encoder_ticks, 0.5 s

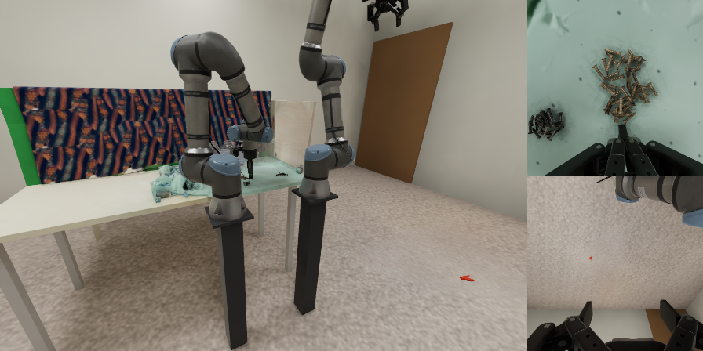R joints -85 -106 32 -12 -61 89, -46 -485 715, 9 -47 -88, 99 11 5, 88. L joints 35 -85 138 -143 -90 -121, 321 -12 15, 0 0 -100, 91 -41 0, 0. Camera -757 422 445, 85 -41 -34, -43 -90 0
1082,837,2409,1908,1350,3058,88,2441,1077,3617,425,1023,668,0

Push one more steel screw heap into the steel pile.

1082,837,2409,1908,1350,3058,88,2428,980,3615,525,1023,904,0
